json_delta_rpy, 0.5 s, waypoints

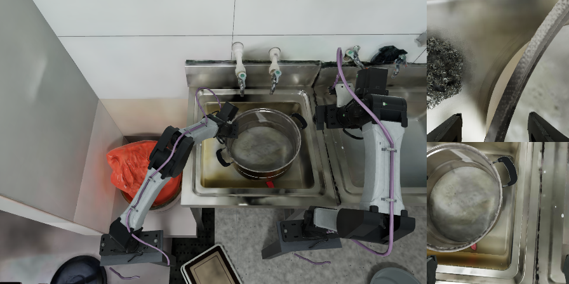R 278 -353 463, 48 1 -88, 0 -100 -1, 90. L 454 -85 109, 34 -34 -88, -27 -93 25, 45. Camera -127 23 1137, 46 -2 -89, -7 -100 -1

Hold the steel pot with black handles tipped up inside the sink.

{"left": {"position": {"x": -2.5, "y": 6.3, "z": 4.3}, "rotation": {"roll": 1.0, "pitch": 0.8, "yaw": 0.4}, "grip": 0.17}}
